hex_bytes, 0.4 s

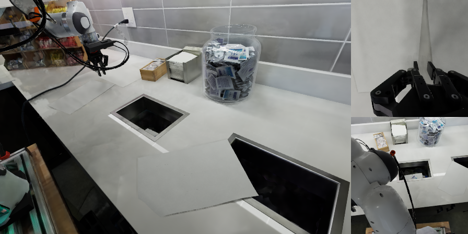R -467 361 940, 0 100 -1, -66 -1 -75, 26. Camera 404, -6 61 79, 99 11 0

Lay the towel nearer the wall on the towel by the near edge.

80D7F2803800800800B4F
